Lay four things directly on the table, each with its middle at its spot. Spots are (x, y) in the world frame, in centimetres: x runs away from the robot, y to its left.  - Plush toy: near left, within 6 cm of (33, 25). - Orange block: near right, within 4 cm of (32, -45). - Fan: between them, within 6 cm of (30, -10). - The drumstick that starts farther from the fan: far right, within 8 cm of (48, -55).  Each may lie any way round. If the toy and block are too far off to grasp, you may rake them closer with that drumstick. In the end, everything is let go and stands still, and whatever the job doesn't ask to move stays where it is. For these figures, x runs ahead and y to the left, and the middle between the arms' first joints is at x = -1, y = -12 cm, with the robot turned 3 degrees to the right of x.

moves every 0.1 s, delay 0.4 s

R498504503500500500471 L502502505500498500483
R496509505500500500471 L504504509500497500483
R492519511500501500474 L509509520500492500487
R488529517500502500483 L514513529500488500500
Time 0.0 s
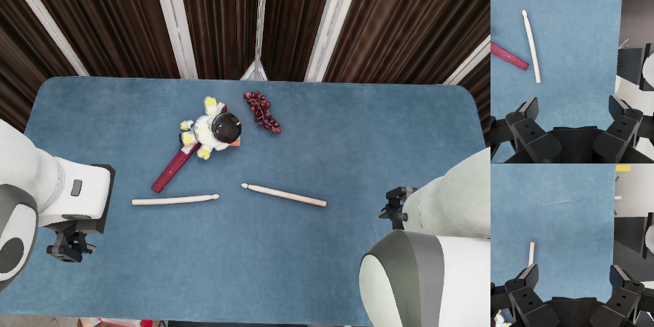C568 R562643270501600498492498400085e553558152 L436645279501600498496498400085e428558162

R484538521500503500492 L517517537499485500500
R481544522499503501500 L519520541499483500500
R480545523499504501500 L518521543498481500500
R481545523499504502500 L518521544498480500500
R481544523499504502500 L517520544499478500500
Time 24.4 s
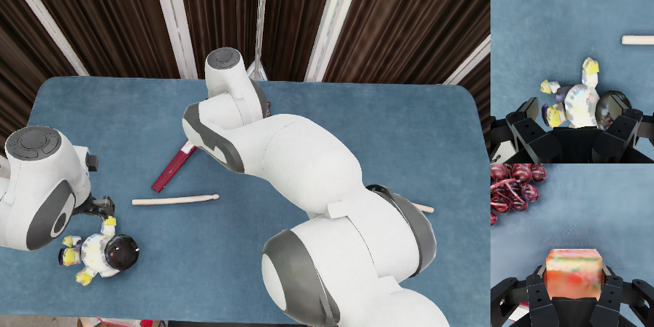C568 R490717361500600499492499400055e533604260 L407689292479597489598522505085e427551208

R506471490497500500490
R506483488497500500490
R506492487496500500490
R506495486496501499490
R505495486496501499490
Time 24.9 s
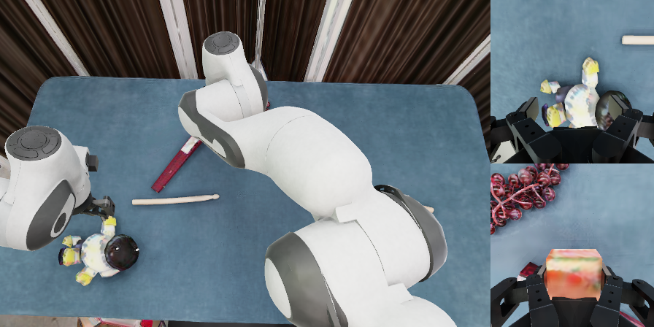C568 R489704364499600502492502400055e533600259 L407689292479597489598522505085e427551208

R505494487496501500490
R504494489497501500490
R503493491
R502494494
R501497496
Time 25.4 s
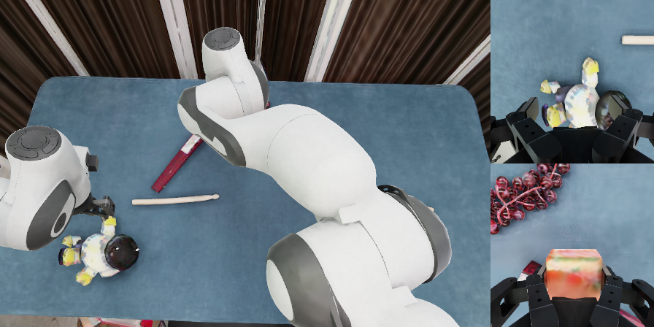C568 R489704363499600501492501400055e534598258 L407689292479597489598522505085e427551208

hold
hold
R499502501
R499502502
R499501503
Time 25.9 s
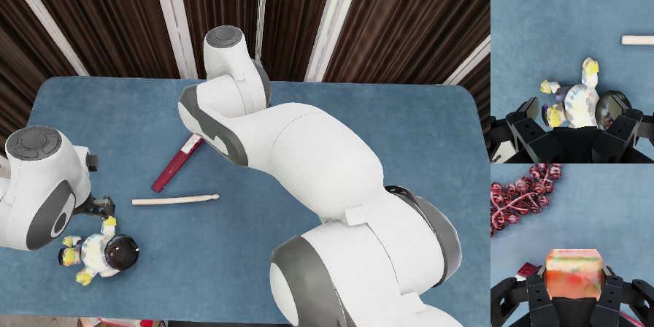C568 R491702360499600499492499400055e534596257 L407689292479597489598522505085e427551208

R499501503
R499501503
R499501503
R499501503
R499501503
R499501503
R499501503
R499501503
R499501503
R499501503
R499501503
R499501502
R499501502
R503502498 L504501504500501500480
R508502493 L507502509500501500480
R517502484 L515504518501504499484
R525502474 L522506527501505498493
R532500464 L527508534501507497500
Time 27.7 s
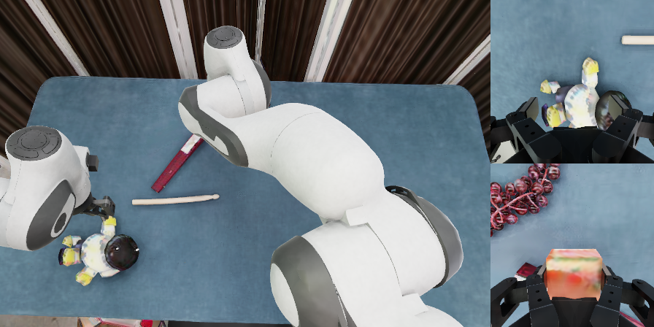C568 R491702360499600499492499400055e535595257 L407689292479597489598522505083e427551208

R536496457 L529511538500509496500
R537492453 L528512539500511496500
R538490450 L527513540500512496500
R537490449 L526512540500513495500
R537491448 L526512540500514495500
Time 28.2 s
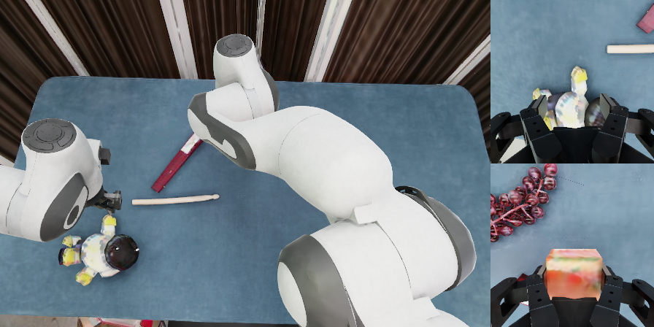C568 R497705357498600500491500400055e537592256 L415689298480598491598520500065e429552213

R537492448 L526511540500514495500
R537493448 L527512540500514495500
R538494448 L527512540501514495500
R538494448 L528512541501515494500
R538494449 L528512541501515494500
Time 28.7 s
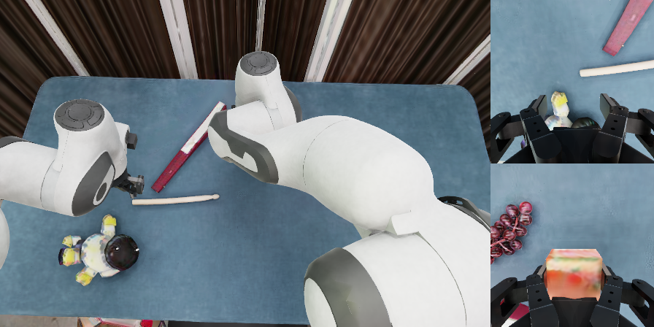C568 R508705346499600500491499400055e543581250 L426692310484598494598515486065e432555223

R537493449 L527512541501515494500
R537493450 L527511541501515495500
R537493450 L528511541501514495500
R537494450 L528512541501514495500
R537494450 L528512541501514495500
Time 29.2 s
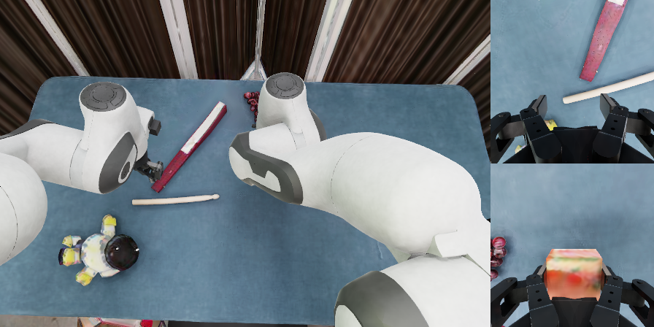C568 R520706333499600499491499400055e547573243 L437694322489599497595510471065e434559232

R536494451 L528513541500513495500
R536494451 L528513541500513495500
R537494451 L528513540500512495500
R537495451 L527514540499511495500
R537495451 L527515539499510496500
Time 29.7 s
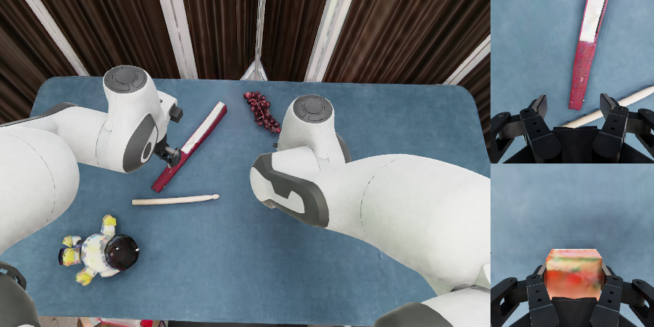C568 R530706323498600499491499400055e551567236 L447696333493600499591506458065e436563240

R536495451 L526515538499509496500
R536495451 L524516535498507497500
R535495451 L522515532498505498500
R535495451 L516512524498503499500
R535495452 L510508517498502499500
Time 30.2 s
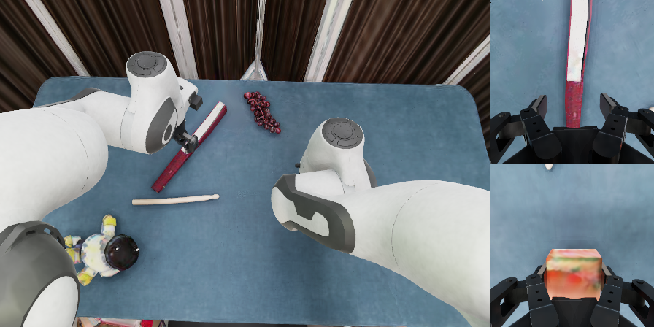C568 R543706310498600499491499400055e554562228 L459701347498600502585503447065e439571250

R535496452 L504505510
R534496452 L501502506
R534497452 L499500504
R533497452 L499499503
R532498452 L499499502
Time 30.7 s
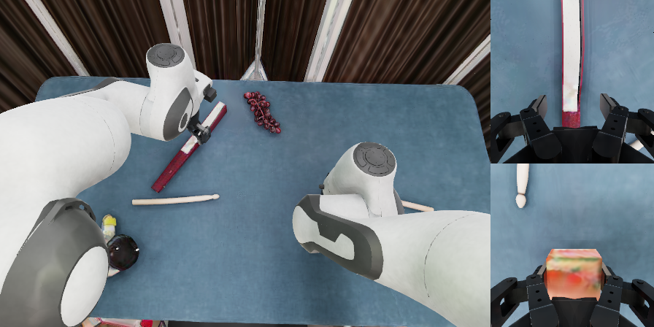C568 R554706299498600499491499400055e557558222 L465705354499600502583502444065e441577256

R532500452 L499500502
R531505453 L499501502
R529509454 L498501501
R525517458 L498501501
R521523462 L498500500
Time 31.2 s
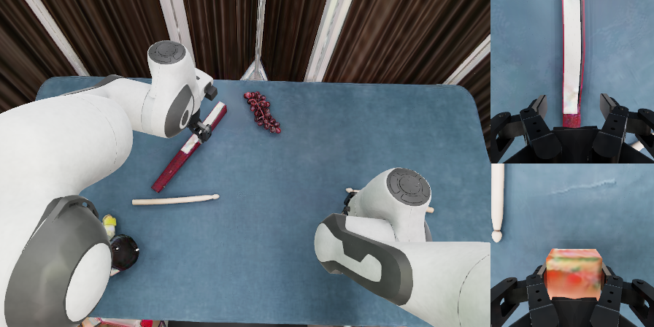C568 R566706287499600499491499400055e559556216 L465704355499600501583501445065e441578257

R514525470
R508527476
R503522482
R501516485
R501510487499499500531
